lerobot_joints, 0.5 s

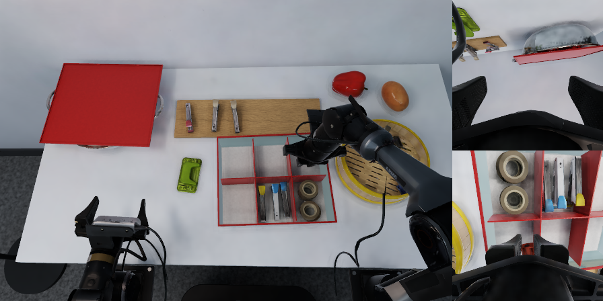R joints 23 100 -67 11 57 15, 297 -134 89, -1 17 -99, -4 98 17, 19. L joints -1 -1 1 3 25 2, 173 300 145, 93 3 -37, 2 99 12, 100. Camera 10 15 854, 38 6 -92, 2 -100 -5
{"right_j1.pos": 22.9, "right_j2.pos": 100.5, "right_j3.pos": -66.7, "right_j4.pos": 10.9, "right_j5.pos": 57.5, "right_j6.pos": 14.8, "right_grip.pos": 19, "left_j1.pos": -1.5, "left_j2.pos": -1.0, "left_j3.pos": 0.7, "left_j4.pos": 3.5, "left_j5.pos": 25.4, "left_j6.pos": 1.8, "left_grip.pos": 100}

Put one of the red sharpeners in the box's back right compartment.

{"right_j1.pos": 23.0, "right_j2.pos": 102.8, "right_j3.pos": -63.3, "right_j4.pos": 11.9, "right_j5.pos": 51.9, "right_j6.pos": 13.3, "right_grip.pos": 0, "left_j1.pos": -1.5, "left_j2.pos": -1.0, "left_j3.pos": 0.7, "left_j4.pos": 3.5, "left_j5.pos": 25.4, "left_j6.pos": 1.8, "left_grip.pos": 100}
